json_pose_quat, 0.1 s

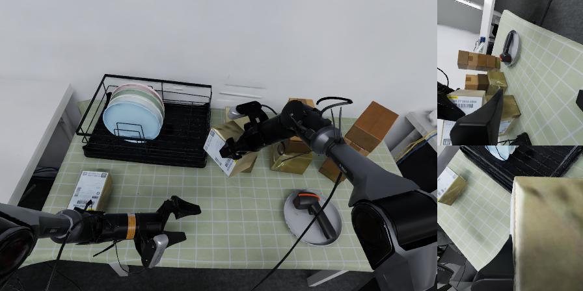R 407 -148 213, 29 45 -84, 52 -82 -26, 81. L 239 -15 130, 11 -92 -38, -28 34 -90, 99. Camera 0 4 765, 60 -16 -79, -12 -99 11
{"right": {"position": [0.407, -0.148, 0.213], "rotation": [0.190, -0.931, -0.236, -0.204], "gripper": 0.081}, "left": {"position": [0.239, -0.015, 0.130], "rotation": [0.031, 0.148, -0.817, 0.556], "gripper": 0.099}}

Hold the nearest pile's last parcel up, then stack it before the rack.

{"right": {"position": [0.376, -0.138, 0.201], "rotation": [0.231, -0.907, -0.287, -0.205], "gripper": 0.041}, "left": {"position": [0.242, -0.018, 0.129], "rotation": [0.029, 0.150, -0.817, 0.557], "gripper": 0.100}}
